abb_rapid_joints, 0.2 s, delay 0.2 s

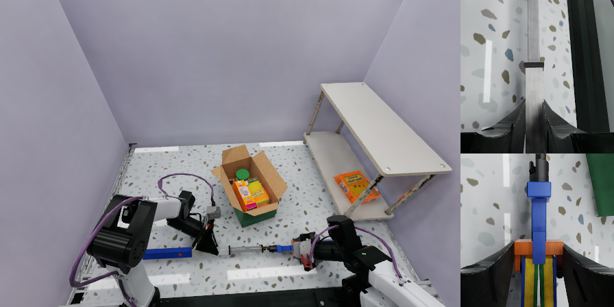R joints 15 40 10 -23 -41 -73, 163 -177 42, 29 75 -60, 90 -1 43, 52. L joints -17 103 47 -42 64 58, 173 106 44, -32 -85 -42, -80 1 60, 19. Camera -89 68 812, 68 -4 -73, -6 -100 0
T_ROB_R: MoveAbsJ [14.6,39.6,10.4,-22.9,-40.9,-72.7], vmax, fine, tool0;
T_ROB_R: g_MoveTo 51.9;
T_ROB_L: MoveAbsJ [-17.0,103.4,47.3,-42.2,64.4,58.0], vmax, fine, tool0;
T_ROB_L: g_MoveTo 19.5;

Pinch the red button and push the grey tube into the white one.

T_ROB_R: MoveAbsJ [14.8,38.9,10.7,-22.8,-40.4,-72.0], vmax, fine, tool0;
T_ROB_R: g_MoveTo 10.6;
T_ROB_L: MoveAbsJ [-17.2,103.6,47.6,-42.5,65.1,58.3], vmax, fine, tool0;
T_ROB_L: g_MoveTo 0.0;
